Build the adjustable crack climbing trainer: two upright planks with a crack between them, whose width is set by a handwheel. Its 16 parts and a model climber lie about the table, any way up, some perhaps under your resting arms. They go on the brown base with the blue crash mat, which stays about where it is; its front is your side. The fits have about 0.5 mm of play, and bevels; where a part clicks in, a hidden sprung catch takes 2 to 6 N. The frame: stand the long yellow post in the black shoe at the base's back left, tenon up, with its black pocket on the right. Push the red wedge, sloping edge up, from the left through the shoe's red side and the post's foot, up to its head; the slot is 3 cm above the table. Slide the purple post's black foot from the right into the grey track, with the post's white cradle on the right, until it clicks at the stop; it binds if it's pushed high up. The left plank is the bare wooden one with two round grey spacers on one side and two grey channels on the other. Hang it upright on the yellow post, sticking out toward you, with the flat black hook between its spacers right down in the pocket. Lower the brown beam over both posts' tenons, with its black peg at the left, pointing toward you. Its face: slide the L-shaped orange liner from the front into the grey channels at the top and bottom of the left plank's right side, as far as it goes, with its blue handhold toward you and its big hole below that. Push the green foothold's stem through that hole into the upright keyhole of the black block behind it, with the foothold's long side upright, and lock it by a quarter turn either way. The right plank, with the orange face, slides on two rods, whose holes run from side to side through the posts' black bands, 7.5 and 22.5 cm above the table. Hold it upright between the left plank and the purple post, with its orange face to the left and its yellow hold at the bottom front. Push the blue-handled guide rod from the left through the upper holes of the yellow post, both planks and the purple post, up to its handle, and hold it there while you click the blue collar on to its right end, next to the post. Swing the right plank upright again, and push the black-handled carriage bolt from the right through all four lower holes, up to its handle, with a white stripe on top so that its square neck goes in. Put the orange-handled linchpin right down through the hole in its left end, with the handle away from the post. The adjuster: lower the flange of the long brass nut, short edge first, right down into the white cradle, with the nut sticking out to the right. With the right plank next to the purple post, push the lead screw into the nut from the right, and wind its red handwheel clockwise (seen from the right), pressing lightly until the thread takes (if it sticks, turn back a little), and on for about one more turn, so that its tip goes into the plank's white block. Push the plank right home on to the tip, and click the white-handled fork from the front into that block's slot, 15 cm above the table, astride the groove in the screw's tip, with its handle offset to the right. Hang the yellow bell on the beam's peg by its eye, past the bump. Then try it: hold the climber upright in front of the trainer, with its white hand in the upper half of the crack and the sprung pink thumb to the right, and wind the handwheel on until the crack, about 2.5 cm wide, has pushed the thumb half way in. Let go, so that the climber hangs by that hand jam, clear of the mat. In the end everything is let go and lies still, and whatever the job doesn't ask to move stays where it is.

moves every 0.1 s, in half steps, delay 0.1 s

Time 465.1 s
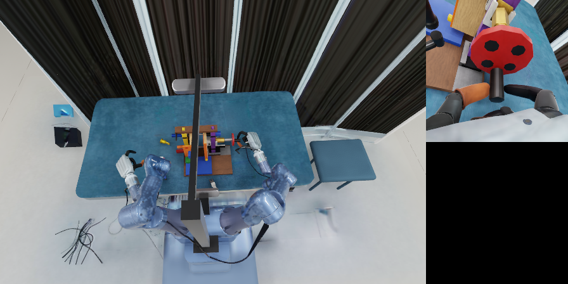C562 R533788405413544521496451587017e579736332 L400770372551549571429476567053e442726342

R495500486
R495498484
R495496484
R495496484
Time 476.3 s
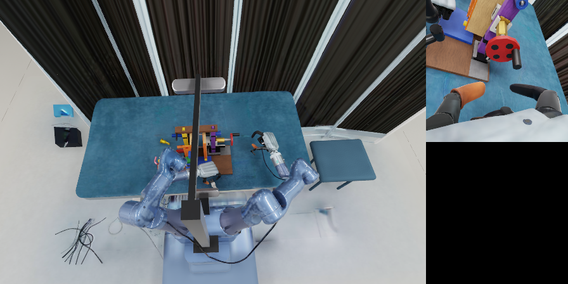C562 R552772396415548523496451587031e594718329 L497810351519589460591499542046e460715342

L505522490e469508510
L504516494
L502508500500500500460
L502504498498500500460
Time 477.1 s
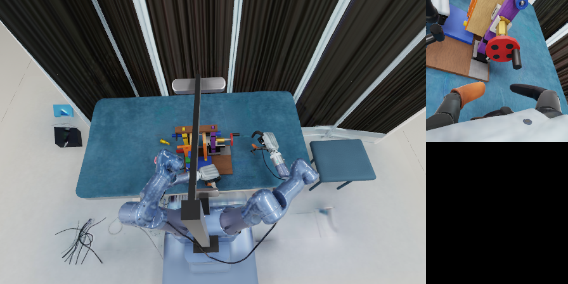C562 R552772396415548523496451587031e594718329 L498813350519589459591499542021e457716342

L500486500
L500470502e485468515
L502458502e483456519
L500470504
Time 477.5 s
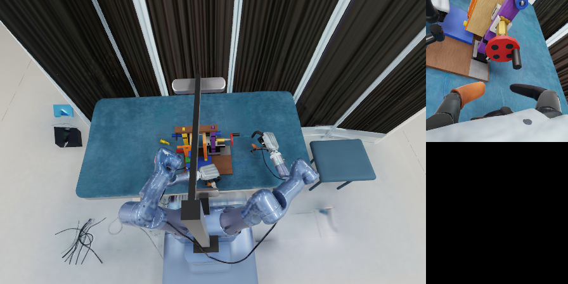C562 R552772396415548523496451587032e594718329 L498808349519589459591499542021e456713343

L500488504
hold
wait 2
R481500481490502505500 L486494505502492492490
R464500462481502513500 L471492510507486486490
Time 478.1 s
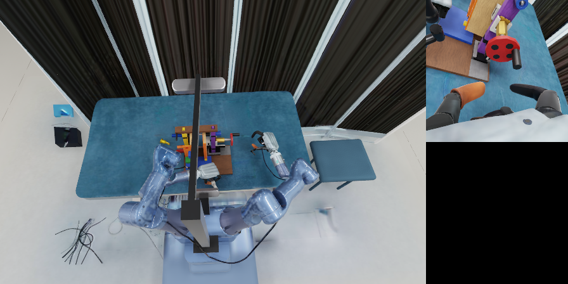C562 R551772394415547522497453588032e594717329 L498806350522589461590497543021e452713345

R462500460473502519500 L456486508509482478490
R470502466469504520500 L452478501512484471490
R476504471469506520500 L458464494514490467490e410552489
R476506471467506522500 L471452488516496467490e415542485
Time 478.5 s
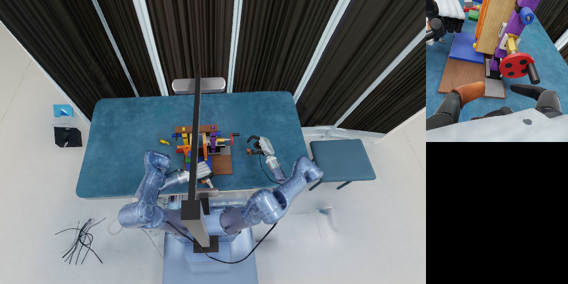C562 R544772387409538516505473596032e596711330 L489802351541586471583477550021e440721344

R479504473467504522500 L481440489518502467490
R479504473469504520500 L487438489520504467490
R481506473469506520500 L497436488520508467490
R479506473467504522500 L503436488520510467490e449518481
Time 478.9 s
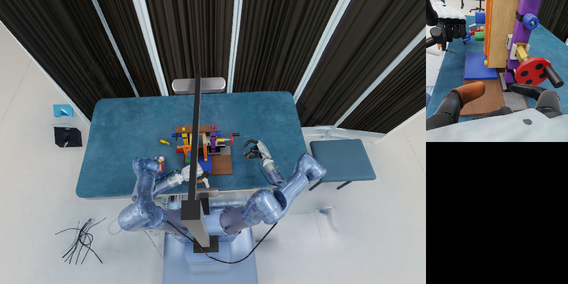C562 R540772381404526512511497599032e596706330 L486789348560577481576452543021e428727340

R483504477467504520500 L510434495522510469490e451512483
R483504477469504520500 L510434503524506471490
R481506475469504520500 L519434513526506471490
R481506475467504520500 L525438519526504471490
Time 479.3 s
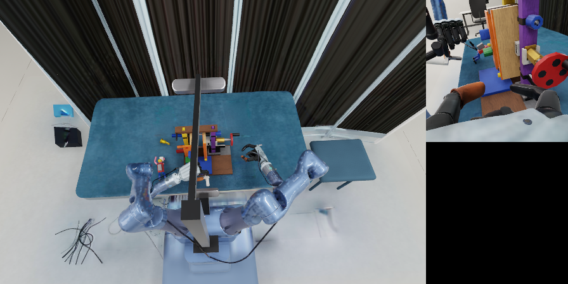C562 R536773376401513510513521597032e596700331 L489776348575566488566431529021e422731337

R483504479469504520500 L530450536527500477490e487514487
R485506479471504518500 L531460548529494484490e487514485
R489506483479502511500 L518478541521492491490
R489504483479502513500 L514478539516492493490
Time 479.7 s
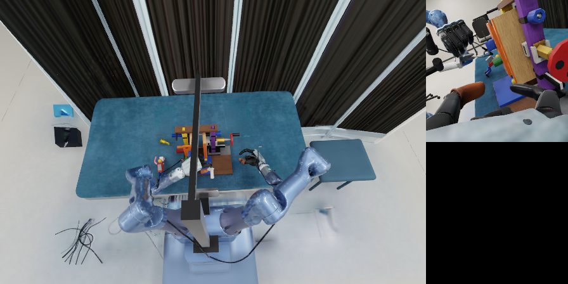C562 R533773372401502512512541590032e596695331 L494767356582557501556419517021e422733336

R487502481471504518500 L514476545516492495490
R481504477467502520500 L508482531510494497490e490504495
R479504477469502520500 L504494508e480504491
R481504477469502520500
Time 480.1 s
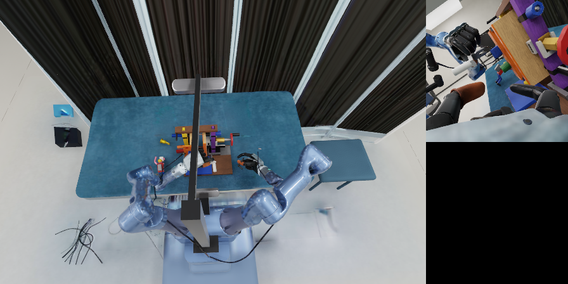C562 R531774369402490517507561579032e595690331 L496764362584554508553416513021e422734335

R481502477469502520500
R479500479471502520500
R479502479471502520500e505488490
R481502479469502520500 Le484504491
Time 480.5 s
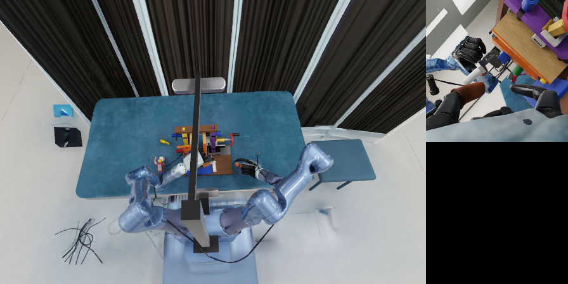C562 R527774365405479524498578563032e595687331 L496764362584554508553416513021e420734334

R483502479469502520500 Le482506491
R481502479471500518500
R479502479471500518500
R479500481471500520500
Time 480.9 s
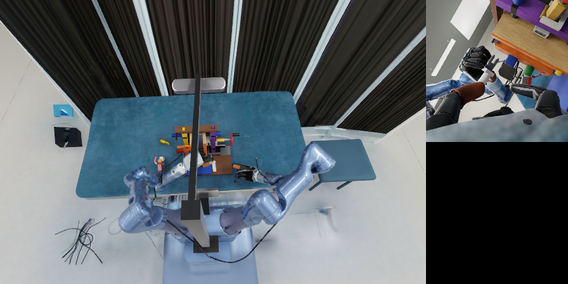C562 R524774361410471534487590542032e595686331 L496764362583554508553416513021e419734334

R479500481473500521500
R477500477473500521500
R475498477471500520500
R473496478471500520500 Le486506491
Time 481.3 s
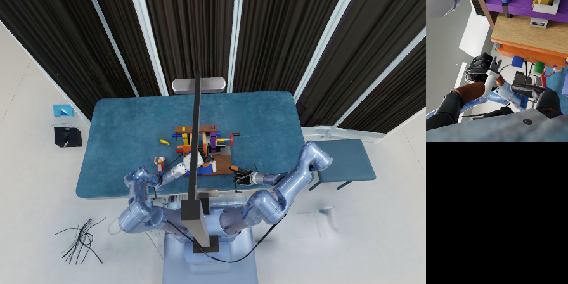C562 R521774358417466544473594523032e592687333 L496764362584554508553416513021e418735333

R473496480471500520500 Le487506489
R473496482471500522500
R471494482471500522500
R469490484471502522500
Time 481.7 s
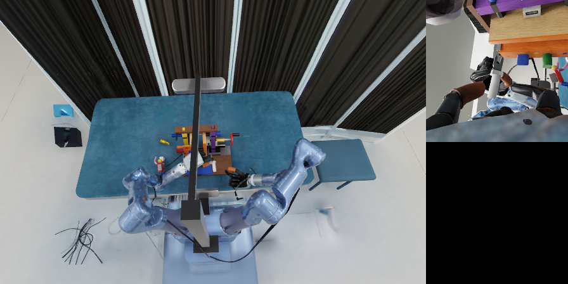C562 R516773355424465554459591502032e588689338 L496764362583554508553416513021e417735333

R469488486473502521500
R478492491483500513500
R482494495492500508500
R484494499494500506500
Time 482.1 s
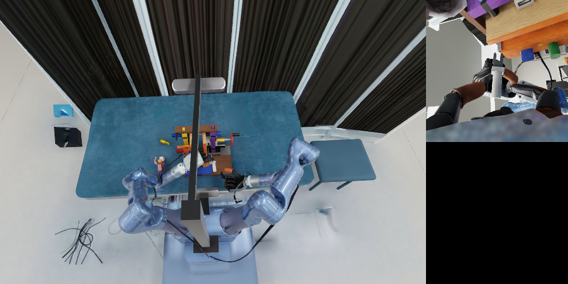C562 R512772354428465560450586491032e586691341 L496764362584554508553416513021e417735332

R482492499494500506500
R482492499494500506500 Le490506491
R484494497494500506500 Le490506491
R484492499494500506500
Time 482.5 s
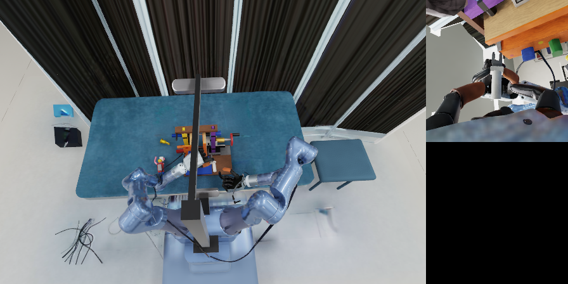C562 R509771354430465562447584487032e584692342 L496764362584554508553416513021e416735332

R484492499494500504500
R488494497
R494498500
hold
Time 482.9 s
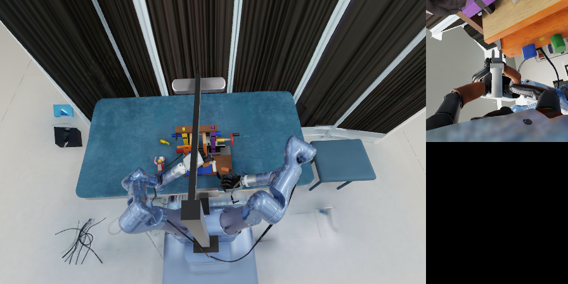C562 R507770353430466563446583485032e583691342 L496764362584554508553416513021e416735332

hold
hold
R484492503500504504500
R470482504500506508500
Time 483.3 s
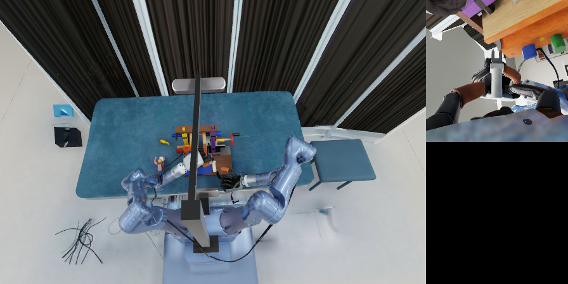C562 R506769354431465564445583486032e583691343 L496764362584554508553416513021e415735331

R468480502498504506500
R474486505
R480488505
R484488503
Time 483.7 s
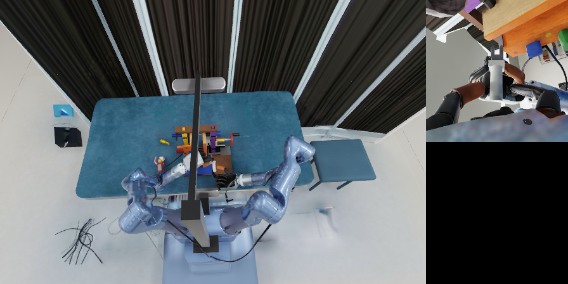C562 R501766355433464565443581486032e582691343 L496764362584554508553416513021e415735331

R492494502500500500466
R496498502500500500466
R500500500500500500490
R500500500500500500490
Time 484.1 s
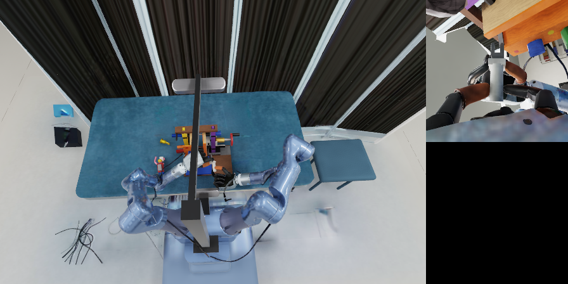C562 R500765355433464565443581486015e582690343 L496764362584554508553416513021e415735331

R500500500500500500490
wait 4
L500500500500500500526
L500500500500500500526
L500500500500500500519
L500500500500500500506
hold
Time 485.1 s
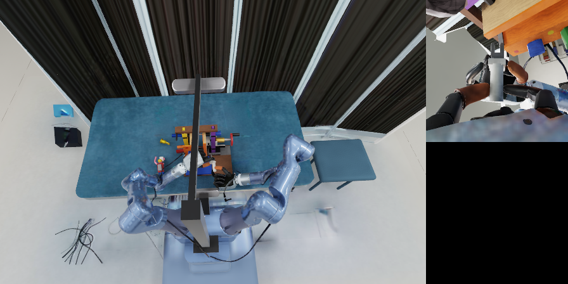C562 R500765355433464565443581486015e582690343 L496764362584554508553416513035e415735331

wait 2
L490494499
L478486497
L464478496
L456474496
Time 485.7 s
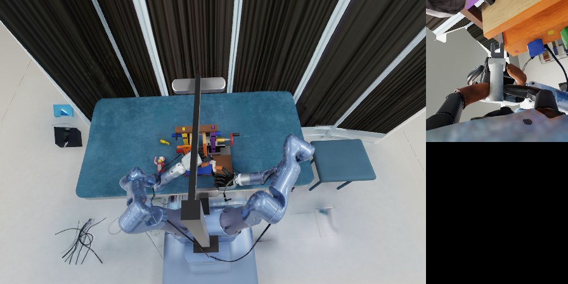C562 R500765355433464565443581486015e582690343 L493761361584554508553416513035e413733332

L470484498
L488496501
hold
hold
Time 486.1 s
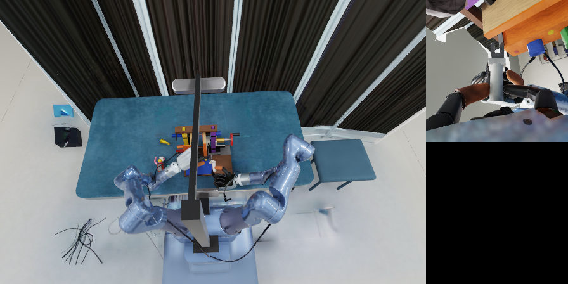C562 R500765355433464565443581486015e581690344 L489759361584554508553416513035e408730332

R497508512500502496490 L468504500500496500500
R497516522503504490490 L440506503498494500500
R497516522503502490490 L440504505498494500500
R497518520503502486490 L440504505496490502500
R499520524507504480490 L432506504494486502500
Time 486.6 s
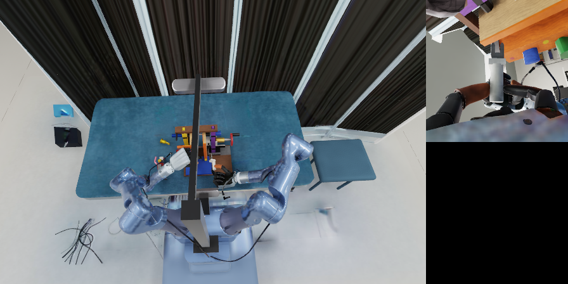C562 R499768359432468566449585489015e580689344 L478760362583554511552416517035e403730328

R501520526505504478490 L424506504492484500500e450498459
R501514516501504486490 L450504503496490500500e464502466
R499512514505502484490 L450506505496488502500
R499516516505500478490 L438506505492484502500
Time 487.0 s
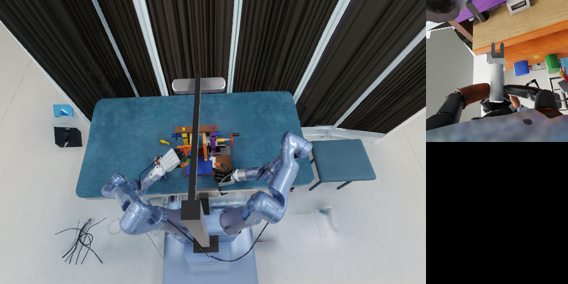C562 R499772362429474566460591493015e577685345 L466761362582555516550417525035e396730322

R503518522503502476490 L426506506490480499500
R501510514503500486490 L452502503494486500500
R499512512503500486490 L450504503494486500500e472496464
R497516516505500480490 L438504503490482499500e466494456
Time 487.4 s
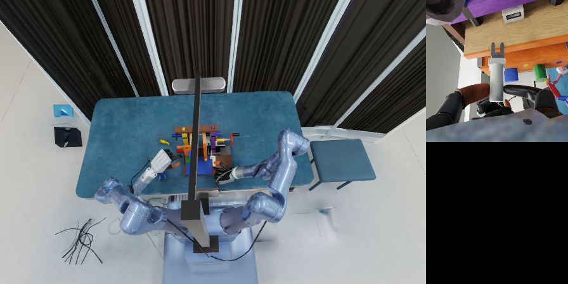C562 R499775366426481565472596497015e573682346 L455761363581555521546419535035e391728317

R497518520503502476490 L424508506490478501500
R499514510501502484490 L450504503494488500500
R495514512501502484490 L450504505496488500500
R491518518501500480490 L438504505494486500500
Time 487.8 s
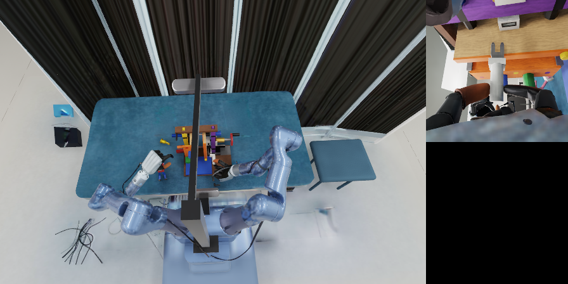C562 R499777369425489565485599499015e564677348 L443763363578556526542421544035e386727310

R489516521501500480490 L428504506492484502500e476492459
R495514514501500484490 L450502505496488502500e482494465
R497508510501500490490 L458504504498492502500
R497506510 L462504502498494500500
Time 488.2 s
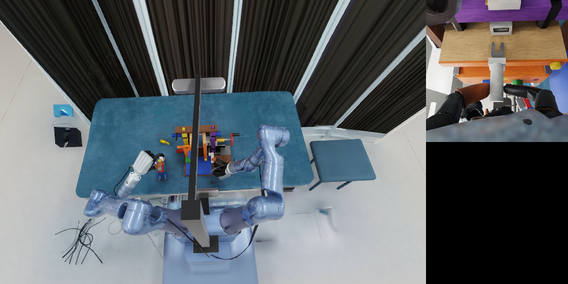C562 R497780373424497565496600500015e555674349 L432763364576557530538423551035e383726304

R497504512500500496490 L462504504498494502500
R498504508 L472502502
R498502506 L476502503
R498502504500500498490 L480500503500496500500
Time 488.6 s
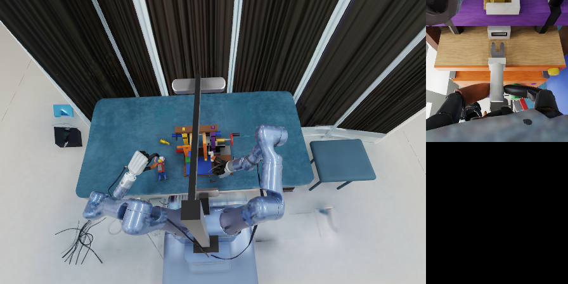C562 R497780375424498565497600500015e553674349 L426764365575558531537424553035e382727302

Re488498501 L484502501e497504482
R500502504 L486500501e497504482
R500502504502500498490 L484504501
R500502504 L486504501500498500500
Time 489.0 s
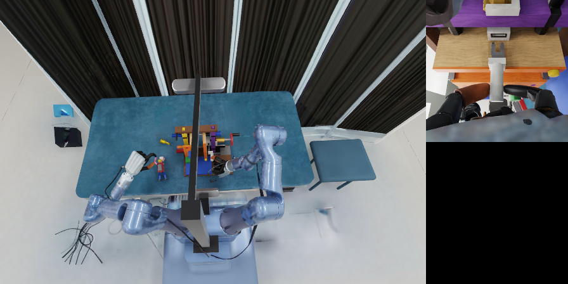C562 R496780376425498566498600501015e552673349 L423764365575558532536424553035e382728300

L490502501
L494500502
hold
hold
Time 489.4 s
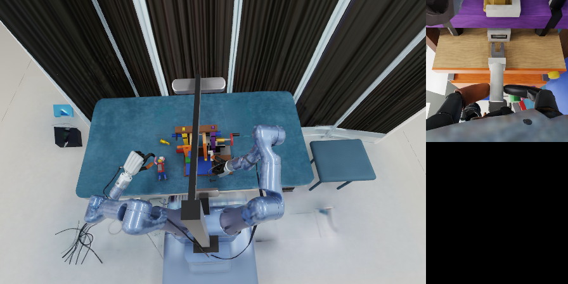C562 R496780376425498566498600501015e551673349 L422764365575558532536424554035e383728300

hold
R502502506498498498490
R501502512
R501498512500498498490
R502498508
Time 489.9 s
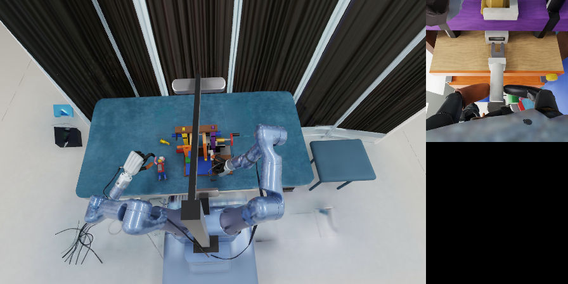C562 R496781377424500565500600500015e553674349 L421764365575558533536424554035e383728300

R500498508
R499498510
R500498508
R500498508
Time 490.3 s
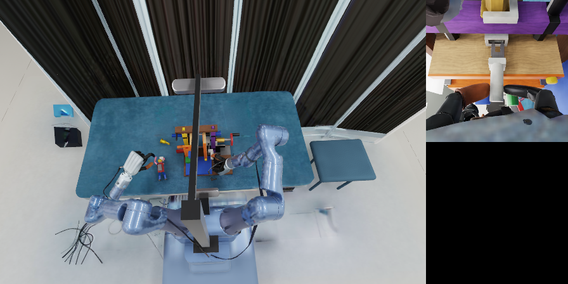C562 R496781379424500565500600500015e554674349 L421764365575558533536423554035e383729300

R500498508
R499498510
R501498512
R500500500
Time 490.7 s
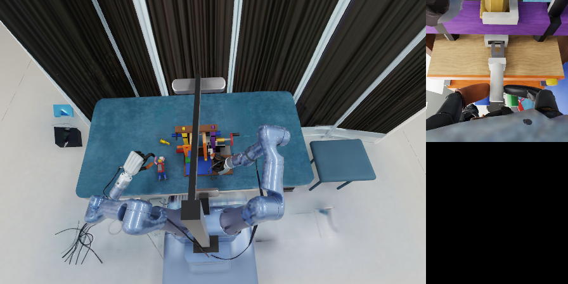C562 R496781379423500564500600500015e555674349 L421764365575558533536423554035e383729300

R500500500500500500490
hold
hold
R500498504
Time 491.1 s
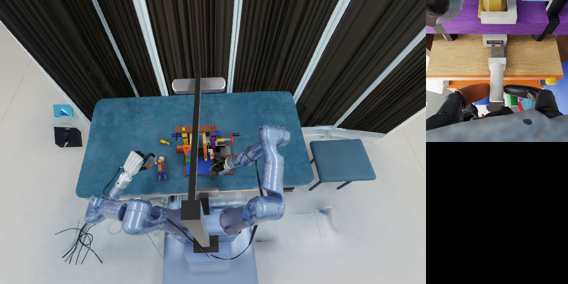C562 R496781379423501564500600499015e556675349 L421764365575558533536423554035e383729300

R500498504
R500498502
R500498498
R502494500
R502490500
R502494500
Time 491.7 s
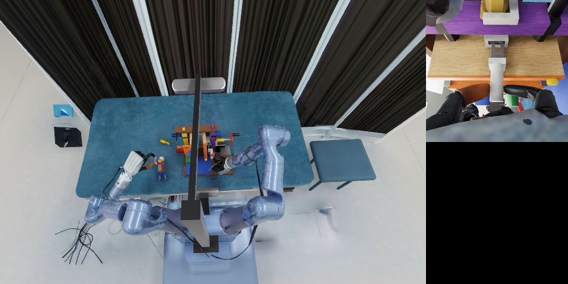C562 R496780380423500564500600500015e556674349 L421764365575558533536423554035e383729300

R500500496
hold
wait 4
R500500500
R500498504
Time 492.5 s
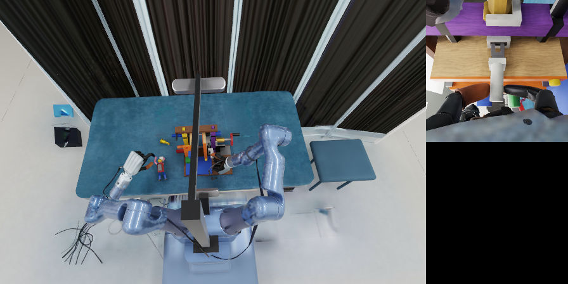C562 R496780379423500564500600500015e557674349 L421764365575558533536423554035e383729300

R500500508
R499498510
R499498510
R499498512
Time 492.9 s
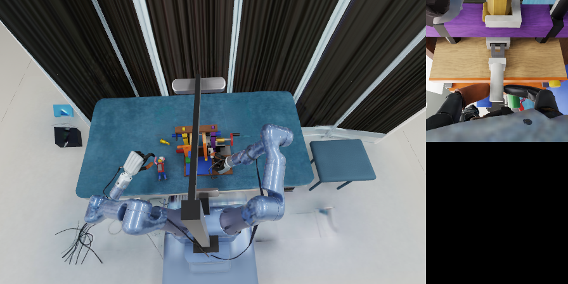C562 R496780380423501564500600499015e558674349 L421764365575558533536423554035e383729300

R499498514
R499498514
R499496512502502500490
R499496512
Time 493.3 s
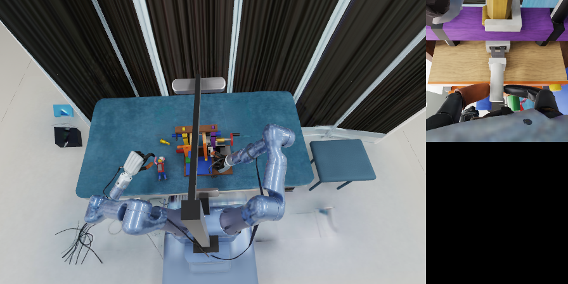C562 R496780382423501564501600499015e560675349 L421764365575558533536423554035e383729300

R499496512
R499494512502502502490
R499494510
R500496508e492496500
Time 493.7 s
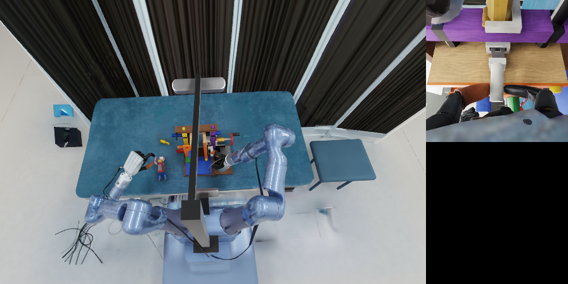C562 R496780383424501564500600499015e560675349 L421764365575558533536423554035e383729300

R500496508e492496500
R498496504
R496496506
R498496504
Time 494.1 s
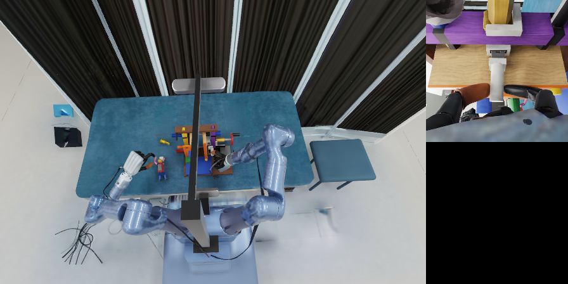C562 R497780383424501565500600499015e559675349 L421764365575558533536423554035e383729300

R498496502
R498498502
R498498502
hold
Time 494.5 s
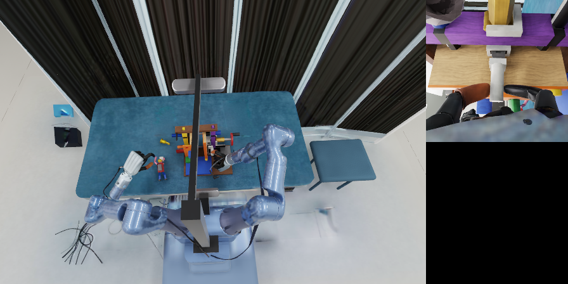C562 R497780383424500565500600500015e559675349 L421764365575558533536423554035e383729300

hold
hold
R500500500e486496501
R502502498e486496501
R500504500
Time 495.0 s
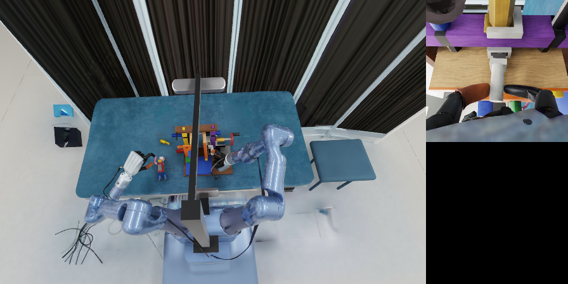C562 R497779384424500565500600500015e559675349 L421764365575558533536423554035e383729300

R500504506
R500504508
R502502508
R501502510
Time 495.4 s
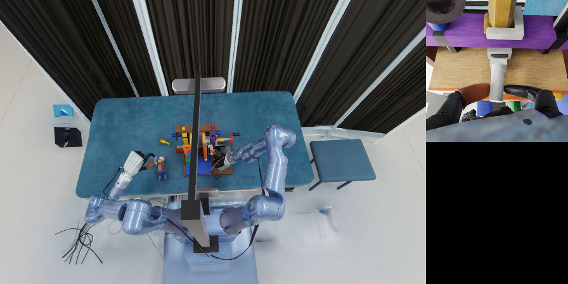C562 R496780385423500564500600500015e562677349 L421764365575558533536423554035e383729300

R503502512e504504500
R500500500500500500490
R500500500500500500490
hold
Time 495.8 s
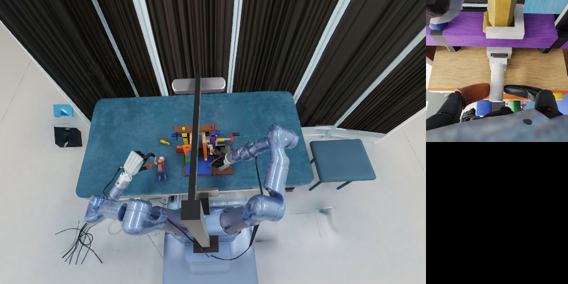C562 R496780385422500563500600501015e564678349 L421764365575558533536423554035e383729300

hold
hold
hold
R502502500
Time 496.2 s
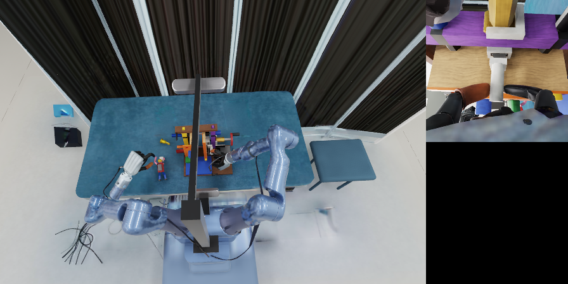C562 R496780385421500562501600501015e564678349 L421764365575558533536423554035e383729300

R504504498
R506506496
R508506494
R508508494
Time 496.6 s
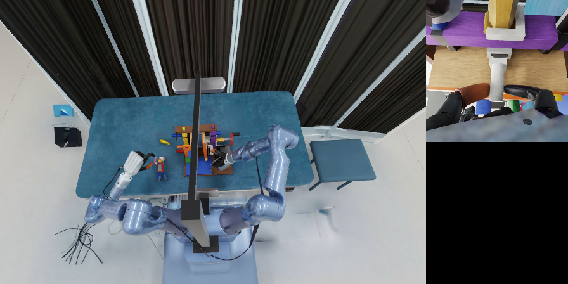C562 R496780385421499561500600502015e564678349 L421764365575558533536423554035e383729300

R508510492
R508508494
R506508492
R506508492
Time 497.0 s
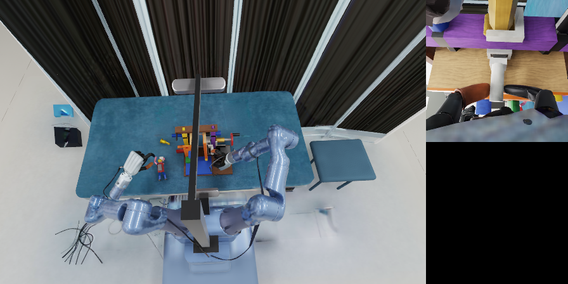C562 R497780385421498561500600503015e564678349 L421764365575558533536423554035e383729300

R506508492
R504508492
R504508492
R504506494
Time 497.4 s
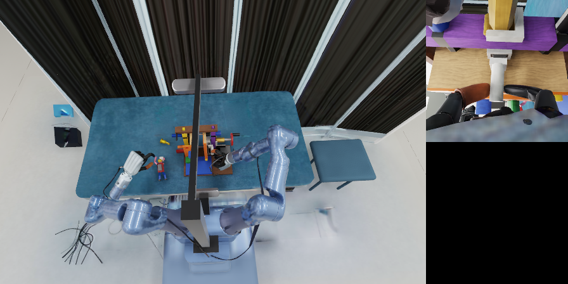C562 R497780385421498562500600503015e564678349 L421764365575558533536423554035e383729300

R504506494
R504506494
R504506496
R504506496
R504506496
R504504496
R504504496
R502502500
R502500504
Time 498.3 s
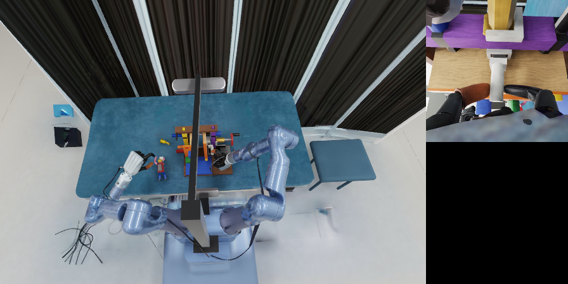C562 R497780385421499562500600502015e565679349 L421764365575558533536423554036e383729300

R502498508
R501496510
R501494512
R501492516
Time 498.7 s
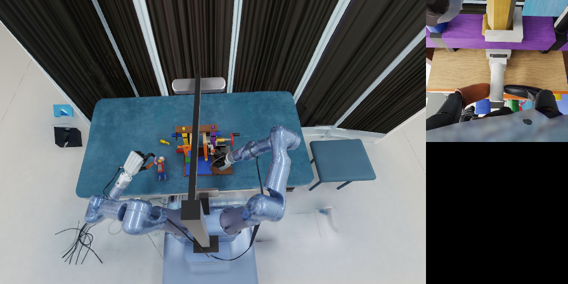C562 R497780385421500561501600501015e567680348 L421764365575558533536423554036e383729300

R501492518
R501492518
R501494516
R501494516
